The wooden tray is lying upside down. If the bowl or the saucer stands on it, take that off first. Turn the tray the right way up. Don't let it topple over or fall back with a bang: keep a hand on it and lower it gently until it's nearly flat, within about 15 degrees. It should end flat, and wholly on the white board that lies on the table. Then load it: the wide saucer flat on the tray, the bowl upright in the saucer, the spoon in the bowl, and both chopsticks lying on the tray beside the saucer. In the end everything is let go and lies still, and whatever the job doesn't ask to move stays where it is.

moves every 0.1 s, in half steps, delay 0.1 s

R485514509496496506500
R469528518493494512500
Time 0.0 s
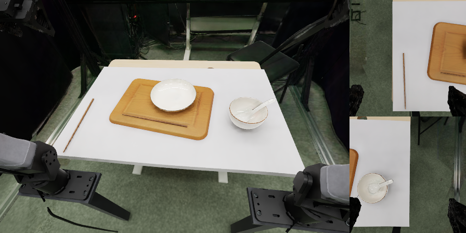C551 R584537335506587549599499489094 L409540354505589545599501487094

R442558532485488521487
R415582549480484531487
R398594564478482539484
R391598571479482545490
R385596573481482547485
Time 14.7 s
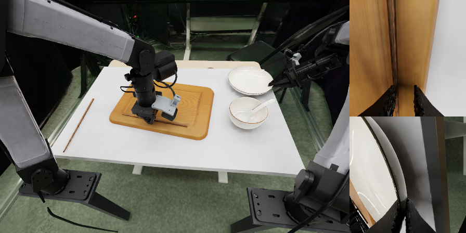C551 R588611377433571523565570471008 L472611335497600497475496403022

R509506517508500497513 L513518513504498492494
R513508515506500494500 L513518513504498492494
R528494508506500492500 L511518513504498492492
R544480503506500492500 L509518511502498494495
R558450496506500492500 L509518509502498494494
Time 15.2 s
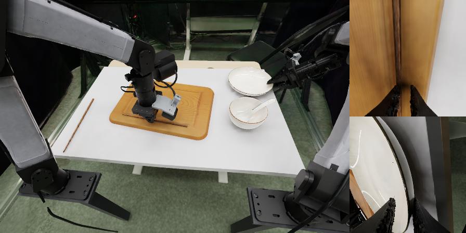C551 R588610377432569524563572472021 L472611336497600498475498403014

R573426489504500492500 L510520505500498494500
R545412451506496474508 L510520505500498494500
R509406414503492458508 L510520503500498494500
R472408378504488436514 L510520503498498494492
R467396382515484415510 L508520502498498494492
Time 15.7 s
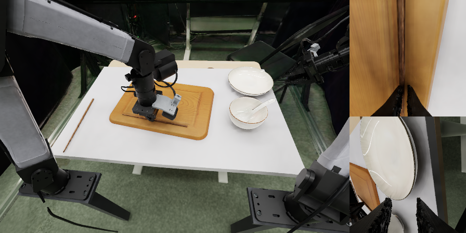C551 R592597368436573525567569471031 L472611337497600500475500403005

R469404392522482401515 L508508499498498494500
R478422402524486397510 L510498499498498494500
R492440409520492401514 L510474499498498494500
R503446416518498405509 L508452501498498494500
R518454443517502419508 L508438501498498494500
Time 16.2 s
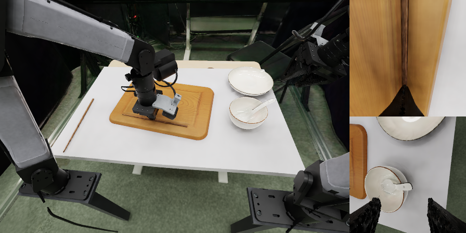C551 R576577340470592525594533489054 L472610337497600500475500403000

R528462462516508431500 L512426503499498492500
R541478487511512451500 L514438503501498490500
R544490503506514464500 L512450501501498488500
R543494513506514474500 L512460501501498488500
R537494514507510478500 L514464503503498488500
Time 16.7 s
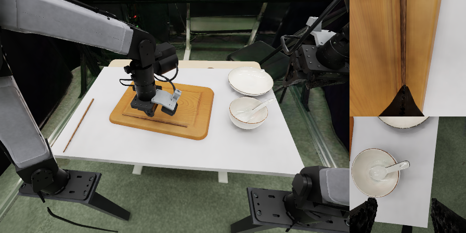C551 R574572331493595530599509493059 L472606337495600498475497403000

R533494514507508480500 L516464505503498486500
R531494514507508480500 L518464505503498486500
R529494516507508482500 L518468505503498486500
R523492515509506487500 L514478503503498490500
R517492515509504489500 L506492500
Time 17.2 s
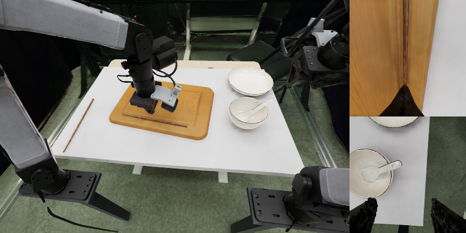C551 R576572331499596529599504490059 L473601337499600500475499403000

R509494511506502492500
R506494506
R502494504
hold
hold
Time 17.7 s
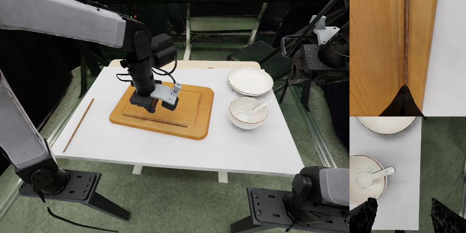C551 R578572333504595532599500489059 L474601337500600500475500403000

hold
L500506500500500500520
L500508500500500500520
L500526502500498500514
L500542502
L502558500
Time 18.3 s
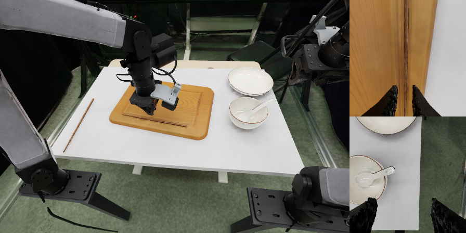C551 R578572333504595532599500489059 L474601337500600500475500403019

L502570502
L504564504
L504560504
L504550504
L504546504
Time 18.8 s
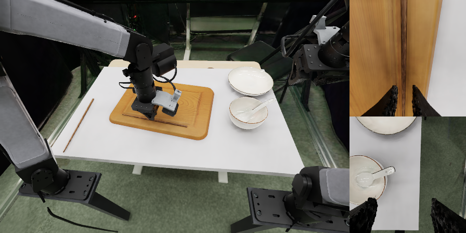C551 R578572333504595532599500489059 L474607337501600500475500403019

L502546502
L500546502
L498542500
L496538500
L496534500
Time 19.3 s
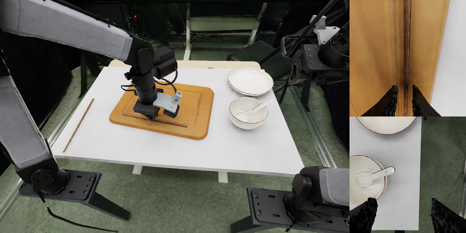C551 R578572333504595532599500489059 L474609337502600500475501403019

L496532498
L496532498
L496532498
L496528498
L498516502
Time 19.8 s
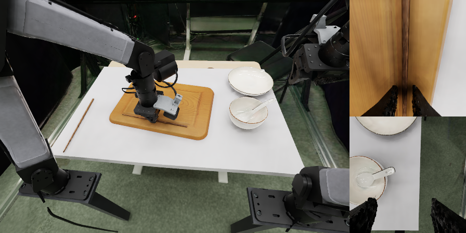C551 R578571333504594532599499489059 L474612337501600500475500403019

L496512500
L496512500
L496512500500498502495
L496510500500498502495
L496510500498498502492
L496512496498500504494
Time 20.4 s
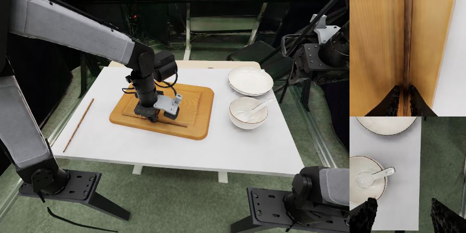C551 R578571333504594533599499489059 L474612338501600500476500403014

L496512496498500504494
L494512496
L494512496498500504493
L494510496498500504495
L494510496
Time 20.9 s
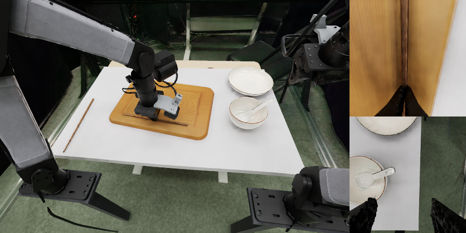C551 R578571333504594533599499489059 L474612338502600500476501403004

L492510496
L494510494
L494496494
L494482494
L494458498
L494432498
L496418498
L498408500
L496424498
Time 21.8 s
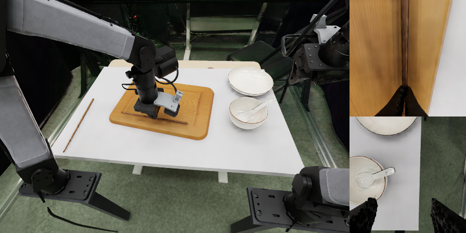C551 R578571333504594533599499489059 L474608338500600499476499403004

L492436496
L494446494
L496450498
L500450500504500494496
L500450502504500494496
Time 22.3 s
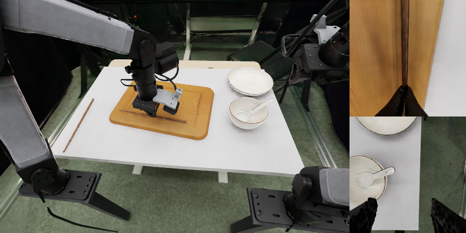C551 R578571333504595532599499489059 L473606337498600497476497403004

L502454502504500494496
L502470500
L498490496
L496504496
L500506498
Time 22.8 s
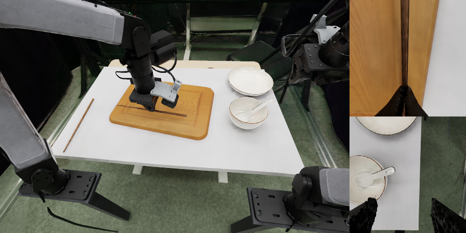C551 R578571333504595532599499489059 L474599338501600500476500403004

L502504500
L502504500
L502504500
L502504500
L502504500
L500504500
L500504500
L500504500
L502504500
L500504500
L500504500
L500504502
L500504500
L500504500
R485510515500496500500 L487506513500488500496
R470518530500492500500 L474506524500476500496
R440534562500486500487 L449508549500454500496
R422550591500484502487 L428510568500436500496
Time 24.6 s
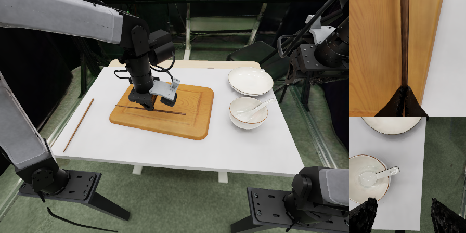C551 R575572334502595531600500493057 L472599340501600499483499401004

R413558617502482500483 L411512579500420502496
R410556633506484498490 L407514582502412500496
R407554640510484499484 L409516584502410500496
R403554640512484499489 L410516587502408500496
R401558638512482499484 L412514593502408500496
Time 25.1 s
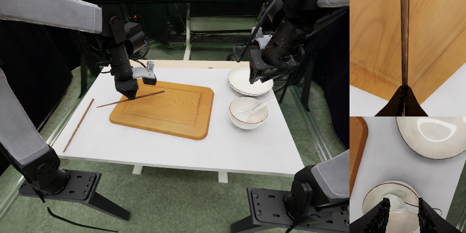C551 R556584353496597525599501510030 L452601355500600498536498407004

R399560636510482499489 L416506601506408500496
R397560634510482499486 L415502603506408500496
R398564632508480499491 L412504597504408500496
R409576611502482498488 L410504593502406500496
R422590593498484498493 L406506586500406502496
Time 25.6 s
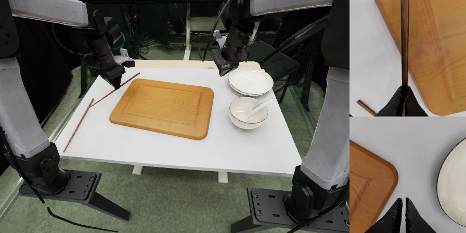C551 R535594377492596527597501525003 L434603374501600501583500444004

R453598551492488496500 L422526567498418502496
R475602520488492495500 L435548550496430502496
R490584503488494495500 L463556522494456502496
R490566505494496496500 L483552517498476502496
R490552507 L497536518504490500496
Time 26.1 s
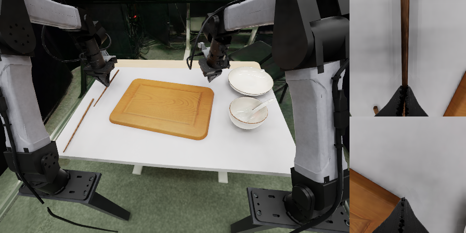C551 R528609385493598520596501529000 L419610384500600498599500486004

R490544507498496498500 L499530518506494500496
R490544507 L499526512
R492548505 L498524506
R492544503 L498520502500500502514
R492538505 L498518502500500502509
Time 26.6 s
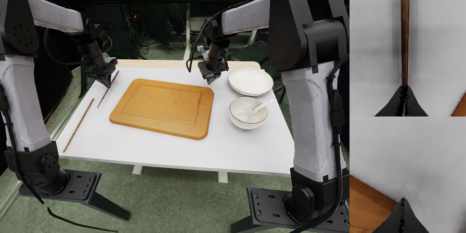C551 R528612385493598519596501530000 L419612387500600500599500489005

R492534505 L498518500500500502507
R492536503 L498518500
R492536503 L498516500
R492536503 L498510502
R494532500 L498502502
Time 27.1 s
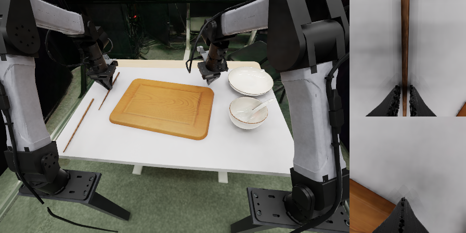C551 R528613385493598520595501530000 L419614386500600499599500489013

R496522498 L498500502
R500508498 L498476500
R500508498 L496454500
R500508500 L506412506504502500500
R500508498 L511372509506504500500
R500506498 L560386530516512497495
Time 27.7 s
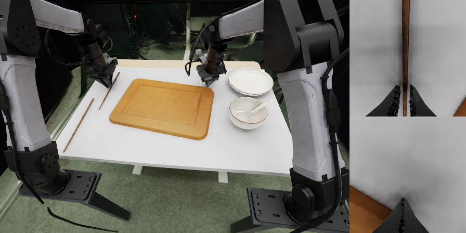C551 R527615386493598519595500531000 L420611388500600500599500489013

R500508498 L608414543524522496495
R500508498 L645444551532528494500
R500508498 L656460564537530492500
R500508498 L639486577537526490492
R500508498 L621510586535522490492
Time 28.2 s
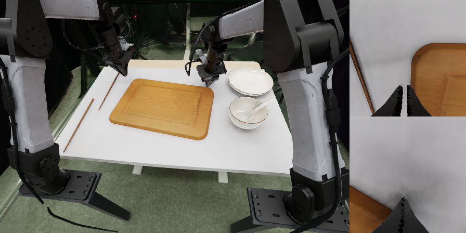C551 R527615386493598519595500531000 L442602395504599513596500473004

R500508498 L576540565520512495500
R500508498 L539554543510506499500
R500508498 L516540529506502500500
R502508496 L508522527506500498500
R504508492 L507516522
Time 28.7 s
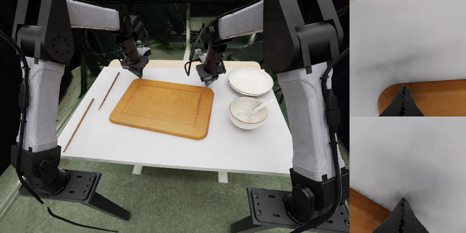C551 R526615386493598520595500531000 L454612401507598518594500466000

R504508492 L507518516502500500500
R504508492 L503514512
R504506492 L501512508
R504508492 L502508504
R504506492 L500506504
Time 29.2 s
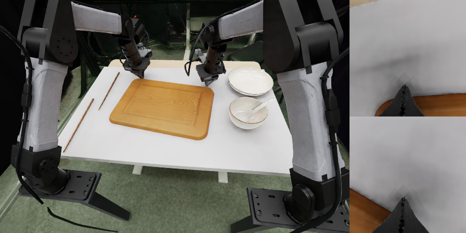C551 R526615386493598520595500531000 L454614403507598519594500466000

R504506492 L500506504
R504506492 L500506504
R504506492 L500506504
R504506492 L500506504
R504506492 L502506504
R504506492 L502506504
R503504488494500498500 L498504498496500502500
R501502482492500498500 L497500490494500504500
R500502476488498495500 L497500486492500503500
R500502470486498495500 L495500482492502505500
R496502462484496495500 L496500474488502505500
R495500454480496495500 L494500466484502507500
R493500445478496495500 L493498457481502509500
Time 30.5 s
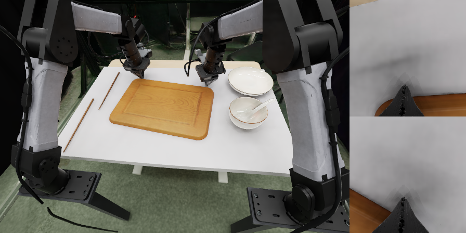C551 R526615386494598521595499532000 L454614403507598519594500466000

R494500435474494494500 L491498451479502511500
R494498430472494494500 L489498445477504511500
R495498422468494494500 L490496439475504510500
R495498416466494494500 L490496437475504510500
R496496410466494494500 L490494431473504510500
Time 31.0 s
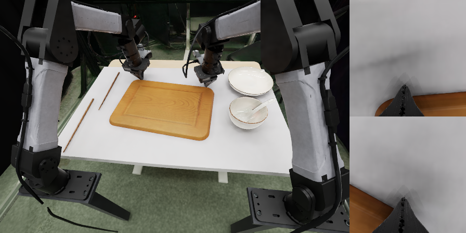C551 R525615385497598520594497533000 L454615401506599516594500466000

R496496406464494494500 L489494427473504510500
R496496400464492494500 L487494421471504512500
R497496396464492496500 L485492419471504512500
R497496394462494496500 L483492415471504512500
R499494396464494496500 L481492415473504512500
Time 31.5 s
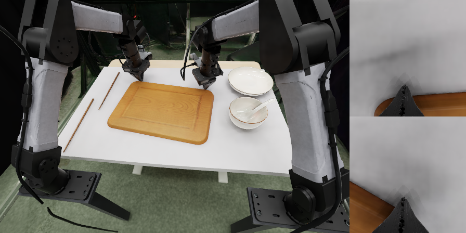C551 R524615380499599516593495536000 L454615398504599512594500465000

R498494398464494496500 L481492415473504510500
R499492396466494496500 L483490417475504510500
R498492400466494498500 L483490419475504510500
R500492400468494498500 L483490419477504511500
R500490402468494498500 L483488421477504509500
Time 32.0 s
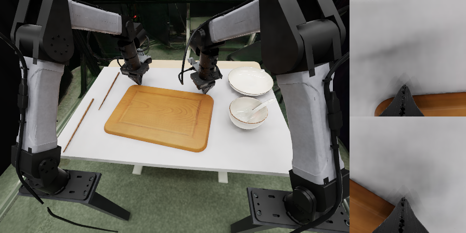C551 R523615373501599511592495539000 L453615391502600507593500464000

R500490404470494498500 L483488423479504509500
R498490406470494498500 L485488427479504509500
R500490406472494498500 L487488427482506507500
R500490408472494498500 L486486429482506507500
R500490408474494498500 L486486429484506507500
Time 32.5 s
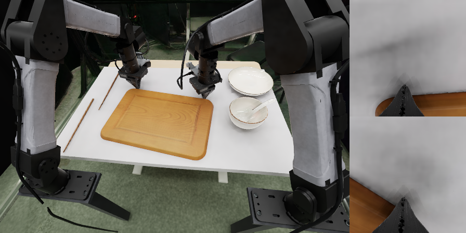C551 R522615366502600507590495543000 L452615385501600503593500463000

R500488412474494498500 L488486433484506507500
R499488414476494498500 L488486433486506505500
R497488416476494498500 L488486435486506505500
R497488416478494499500 L488486435488506505500
R499488418478494501500 L490486439488506505500
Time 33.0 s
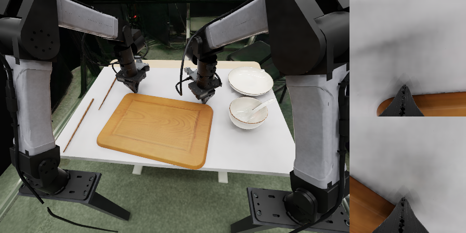C551 R521615359503600505588495546000 L450615378499600500592501462000

R499488418478494501500 L492486439490506503500
R499488422480496501500 L492486443490506503500
R497488422480494501500 L492486443490506503500
R497488424482494501500 L493486445492506503500
R495488424482494501500 L493486445492506503500
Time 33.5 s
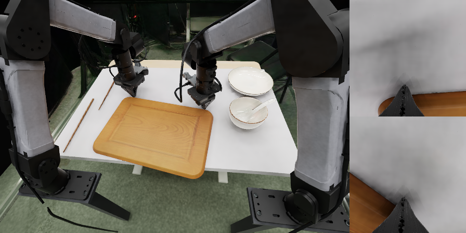C551 R520615352504600503586495550000 L449615372498600498592501460000

R495488426482494501500 L491486445492506503500
R495488428482494503500 L491486447492506501500
R495488428482494503500 L491486445492504501500
R497488428482494503500 L491486445492506501500
R494488430484494503500 L493486445492506501500
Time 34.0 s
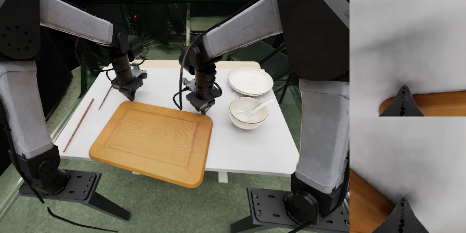C551 R519615346505600502584495554000 L448615366498600498591501459000

R494488432484494503500 L493486447492506501500
R494488432484494503500 L491486449494506502500
R496488442484496503500 L493486457494504502500
R499488452484498503500 L494486466494504502500
R506476472484500503500 L503474488494504502500
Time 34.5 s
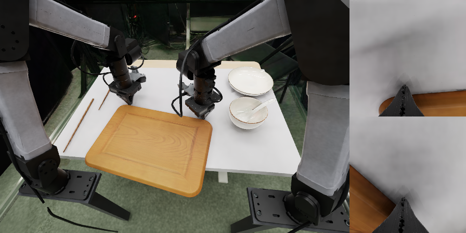C551 R518615341505600502582495558000 L447615362498600497591501458000

R511466489484500503500 L508464504494504502500
R512438493484500503500 L509436509494504502500
R510412497486502503500 L511414513494504502500
R514402497488504501500 L504406494494504502500
R517400489490504501500 L497406478492506503500
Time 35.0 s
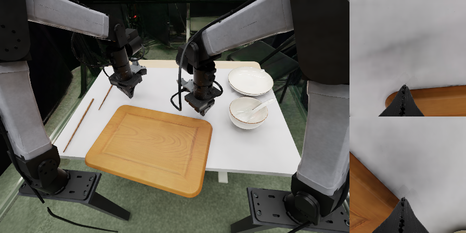C551 R517610342504600500581497559000 L449607366498600499591501458000

R550390477496514502514 L501418428507524510514
R580376471504526504509 L507420394527542516509
R622370470515542509518 L513432365547558521512
R649382463521552509510 L516448377563566520505
R661402456521558509519 L515470397573566519512
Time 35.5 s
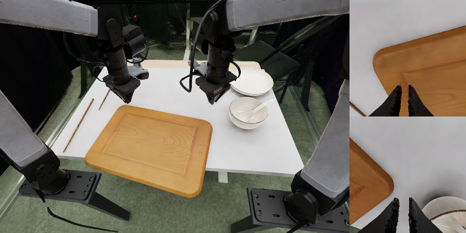C551 R528594342501600504587497549017 L452598346491599507579511440012

R659416460524558507513 L516480409575564519508
R655422464526558508519 L519478415579562517512
R652422467528558508513 L525472417581558513509
R642424471528554508517 L523470415582554509513
R630428470526548508511 L521468413580550505508
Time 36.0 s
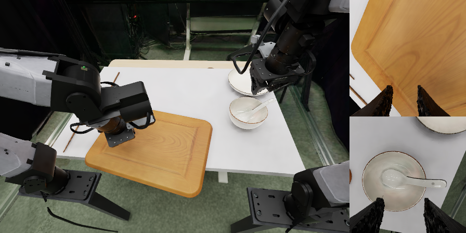C551 R560581338501598522599496511047 L456600317493588548534547419031

R596444470520534507511 L518468411580548503512
R566454470516522507505 L508470410580548507508
R528468474507508508500 L504476408580548509513
R505476478505502508500 L512474405576550505509
R495478482504500506500 L521510423560540498507
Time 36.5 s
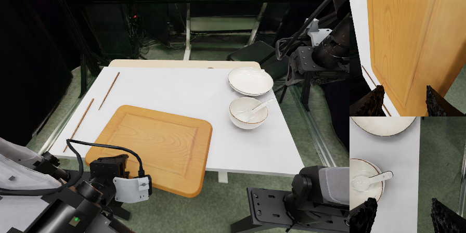C551 R579574335506595531599497489059 L460603291514561578494579439050

R491478481504500506500 L517548445546530495500
R493478482504500506500 L511554481531516492500
R493478482504500506500 L515550489515510489500
R495480484 L523520489503508484500
R497484490 L525500488501508486500
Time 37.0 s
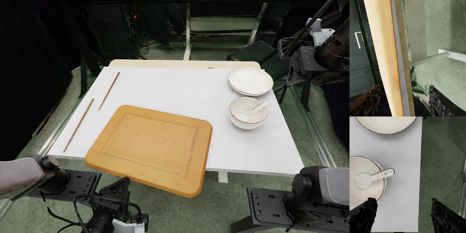C551 R578573334504595531599499489059 L459616283524542588483591461054

R498490498 L523486489503508490500
R500494502 L518482493506508494500
R502494504 L516480495506508494500
R504494506 L516480495508508497500
R504494506 L512480497508508499500
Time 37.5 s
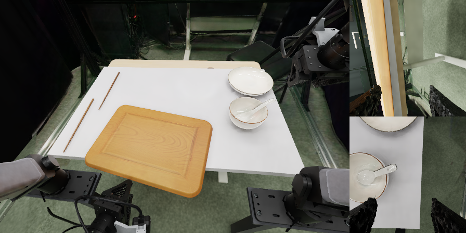C551 R578572332503595531599500489059 L461618282526543586487590459054

R502496506 L508482501508506501500
R502498504 L500484506508504502500
L498488508506502504500
L496492506
L496494504
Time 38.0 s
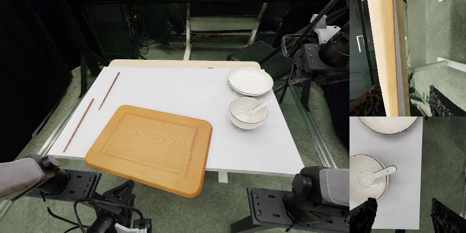C551 R578571333503595532599500489059 L463616281530540587487592462054

L496498504
L498498502
hold
hold
L511500509500496502500
L523502517500494500500
